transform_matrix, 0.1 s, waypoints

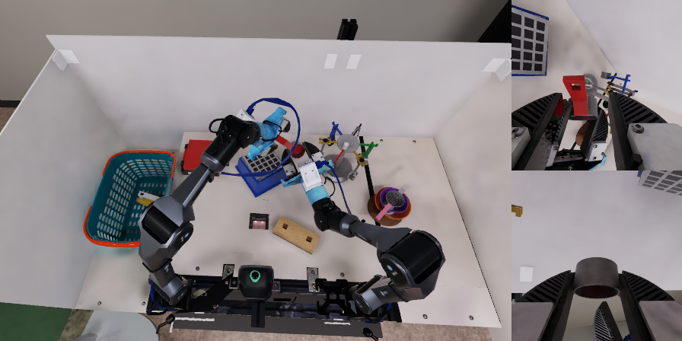R 405 -77 374, 94 34 1, -33 91 -26, 50. L 412 -19 427, 53 -45 -72, 51 -51 69, 49. Camera -89 29 1077, 50 3 -86, 4 -100 -1
right matrix: 0.100 -0.327 0.940 0.405 -0.238 0.909 0.342 -0.077 -0.966 -0.257 0.013 0.374; gripper: 0.050
left matrix: 0.679 0.512 0.526 0.412 0.733 -0.513 -0.447 -0.019 0.041 0.689 -0.724 0.427; gripper: 0.049

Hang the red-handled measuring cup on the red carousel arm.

right matrix: 0.106 -0.320 0.942 0.406 -0.238 0.911 0.336 -0.078 -0.966 -0.259 0.021 0.374; gripper: 0.008
left matrix: 0.682 0.530 0.503 0.423 0.731 -0.522 -0.440 -0.028 0.029 0.668 -0.744 0.399; gripper: 0.048
